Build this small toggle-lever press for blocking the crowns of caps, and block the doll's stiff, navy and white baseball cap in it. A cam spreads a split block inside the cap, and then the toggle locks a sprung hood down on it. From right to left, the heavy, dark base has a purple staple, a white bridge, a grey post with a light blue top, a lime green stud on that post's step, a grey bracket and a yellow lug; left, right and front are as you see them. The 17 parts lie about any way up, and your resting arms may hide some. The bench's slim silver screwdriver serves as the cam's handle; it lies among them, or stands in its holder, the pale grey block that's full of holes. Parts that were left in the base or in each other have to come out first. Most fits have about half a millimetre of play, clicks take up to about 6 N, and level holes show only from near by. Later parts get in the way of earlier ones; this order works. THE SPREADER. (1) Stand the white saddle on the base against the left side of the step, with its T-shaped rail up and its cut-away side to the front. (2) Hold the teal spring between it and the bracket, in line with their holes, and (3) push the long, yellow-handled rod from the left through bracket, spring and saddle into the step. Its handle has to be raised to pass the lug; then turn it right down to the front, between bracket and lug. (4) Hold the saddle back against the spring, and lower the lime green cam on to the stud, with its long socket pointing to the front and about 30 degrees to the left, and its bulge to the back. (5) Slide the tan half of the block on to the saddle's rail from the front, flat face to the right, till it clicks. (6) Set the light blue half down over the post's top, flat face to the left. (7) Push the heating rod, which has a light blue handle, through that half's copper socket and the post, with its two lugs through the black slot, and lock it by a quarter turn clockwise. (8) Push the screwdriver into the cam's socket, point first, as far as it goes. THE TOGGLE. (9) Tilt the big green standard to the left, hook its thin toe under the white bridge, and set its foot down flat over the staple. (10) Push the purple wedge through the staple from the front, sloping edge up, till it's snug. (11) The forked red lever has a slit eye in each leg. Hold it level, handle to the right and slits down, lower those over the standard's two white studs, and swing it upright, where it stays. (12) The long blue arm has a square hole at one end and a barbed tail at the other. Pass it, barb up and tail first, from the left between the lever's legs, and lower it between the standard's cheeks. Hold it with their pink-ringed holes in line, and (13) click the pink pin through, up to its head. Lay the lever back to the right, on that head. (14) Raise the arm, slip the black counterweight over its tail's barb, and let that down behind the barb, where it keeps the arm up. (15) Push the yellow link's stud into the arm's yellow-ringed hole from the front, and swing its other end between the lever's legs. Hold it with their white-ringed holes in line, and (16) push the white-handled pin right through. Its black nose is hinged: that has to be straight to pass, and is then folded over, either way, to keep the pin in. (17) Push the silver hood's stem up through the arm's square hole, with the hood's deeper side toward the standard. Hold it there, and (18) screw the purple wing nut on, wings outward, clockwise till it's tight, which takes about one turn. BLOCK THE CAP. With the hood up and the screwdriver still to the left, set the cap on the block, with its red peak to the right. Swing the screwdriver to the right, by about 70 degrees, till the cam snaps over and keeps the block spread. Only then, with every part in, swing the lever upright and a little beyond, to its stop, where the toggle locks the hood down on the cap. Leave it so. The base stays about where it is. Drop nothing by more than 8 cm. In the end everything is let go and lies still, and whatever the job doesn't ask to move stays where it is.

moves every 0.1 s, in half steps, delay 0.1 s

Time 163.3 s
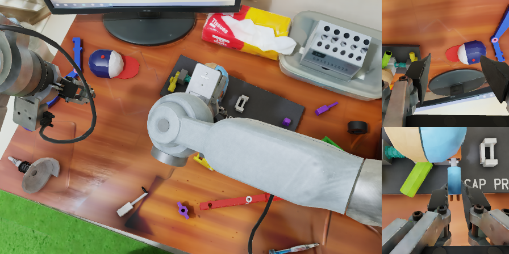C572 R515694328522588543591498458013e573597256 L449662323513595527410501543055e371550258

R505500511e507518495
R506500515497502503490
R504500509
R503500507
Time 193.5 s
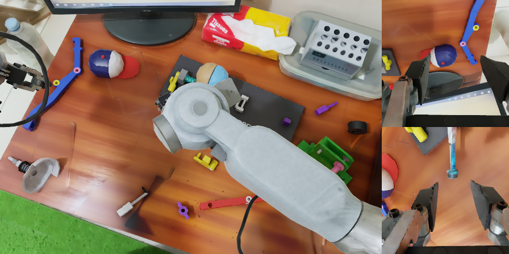C572 R489692320480592533549539422035e579629242 L427662329513595527410501543055e393524252

R551474488505470491519
R570470491506466489515
R563474489506466489505
R564480487506466489500
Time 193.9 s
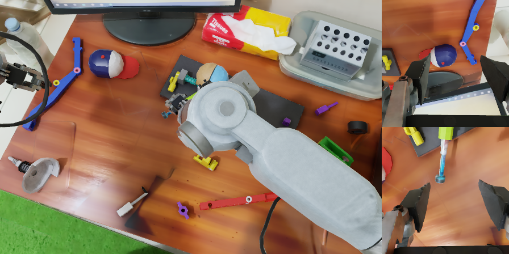C572 R499688317478593531568537437053e587625238 L427662329513595527410501543055e393524252

R566482488506466489500e546482466
R573482487506466489500e547484461
R575482487505466491500
R547488494504482494500
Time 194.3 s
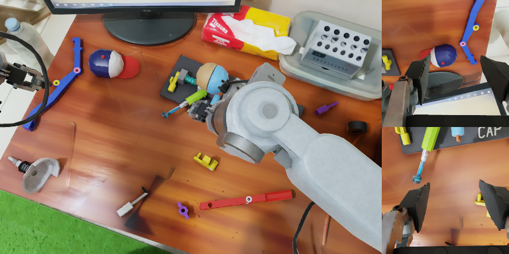C572 R511685314477593528583534456053e594621233 L427662329513595527410501543055e393524252

R548486495504484494500
R557486487505472491500
R556488494504480494500
R553490491504480494500
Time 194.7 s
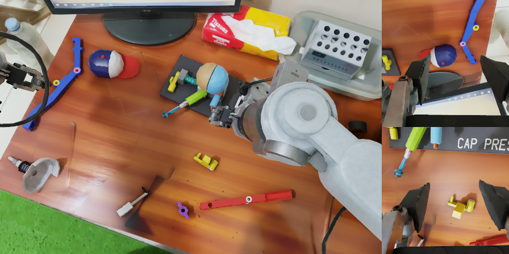C572 R521683312477594527590531470053e601617227 L427662329513595527410501543055e393524252

R561488486505472491500
R557490492505482491500e530460473
R555490491504482494500e528456473
R565490484505472491500
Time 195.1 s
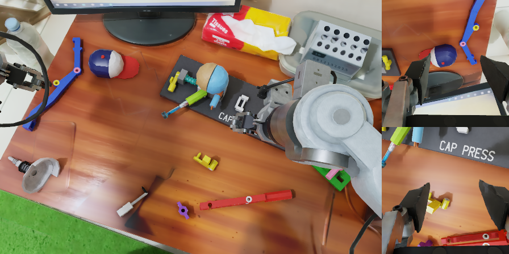C572 R530682309477594525595527486053e607610221 L427662329513595527410501543055e393524252

R562492492503480492500
R565490491504480490500e509324496
R572492486504472488500
R575492487504480488500e484350493
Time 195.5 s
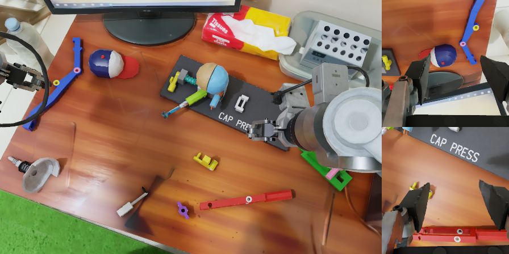C572 R541680306475594523597524508053e610584218 L427662329513595527410501543055e393524252

R575492489504480488500
R571494484504472490500
R556494490503482490500e476424495
R558494489503480490500e484448492
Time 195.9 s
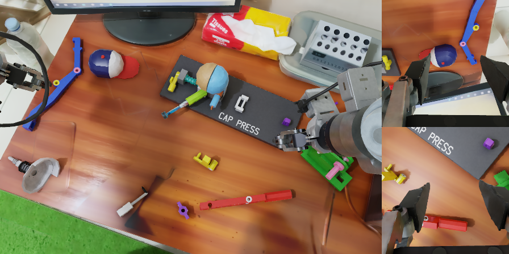C572 R553679303478595522596517523053e607563216 L427662329513595527410501543055e393524252

R566492486504468490500
R553496491503482492500
R547496494504484494500e492472490
R552496490505472491500e486462493
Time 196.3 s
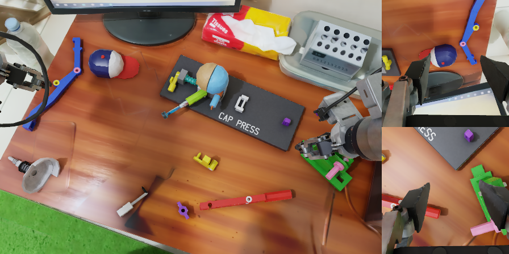C572 R561679301479596521592512538053e606558214 L427662329513595527410501543055e393524252

R548496491503482492500
R541498494502482495500
R539498495504476494500e480470504
R542498496503482492500e473462509
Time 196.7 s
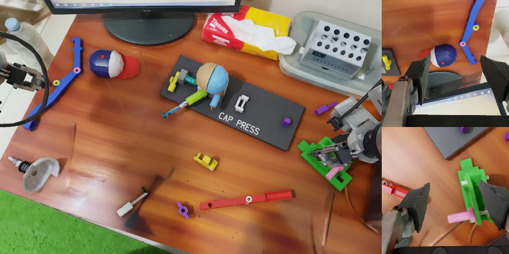C572 R570679298479596520583506556053e604553213 L427662329513595527410501543055e393524252

R536500494501484493500
R531502496502486495500
R527502498503490497500e483482507
R519500499503492497500e480478510
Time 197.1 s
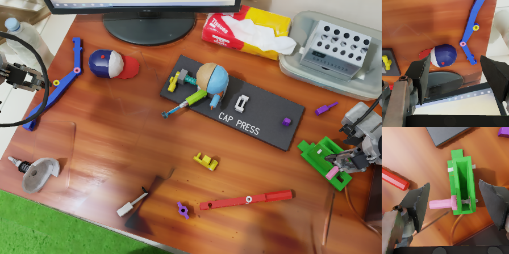C572 R575679297481596519577503563053e602549214 L427662329513595527410501543055e393524252

R521500498500492496500
R518500497501492497500
R517500499501494497500
R517500499501494497500
